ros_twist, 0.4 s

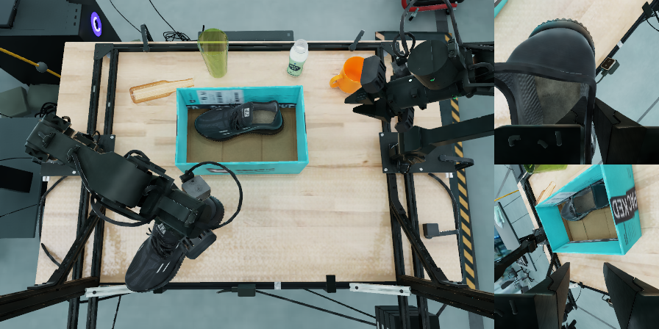R 26 -226 339, 7 70 -72, -31 -67 -68, 31. L -216 116 282, -25 -22 -94, -71 -62 33, 6. Camera -244 -4 981, 22 0 -98, -1 -100 0

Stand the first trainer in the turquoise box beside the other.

right_twist: {linear: {x: 0.000, y: 0.000, z: 0.000}, angular: {x: 0.00, y: 0.00, z: 0.00}}
right_gripper: {position: 0.032}
left_twist: {linear: {x: 0.000, y: 0.000, z: -0.001}, angular: {x: 0.46, y: 0.38, z: 1.61}}
left_gripper: {position: 0.000}
